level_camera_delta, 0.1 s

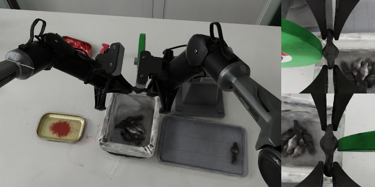R 30 584 375, -44 88 16, 9 -14 99, 11. L -38 585 381, 71 70 3, -8 12 -99, 6. Camera 724, 0 85 53, 100 0 0

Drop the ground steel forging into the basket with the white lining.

R500500496502500500489 L500500495501500500494
